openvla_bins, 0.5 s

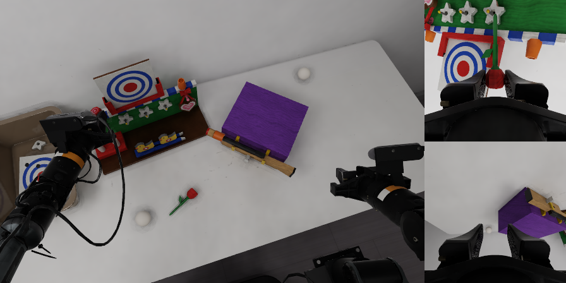R 299 67 588, -4 -24 97, -100 9 -2, 38. L -271 -57 633, 10 -71 70, -97 7 22, 26. Camera 767, 0 -39 -92

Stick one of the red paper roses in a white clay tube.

128 128 128 128 128 128 97 124 133 132 151 112 176 53
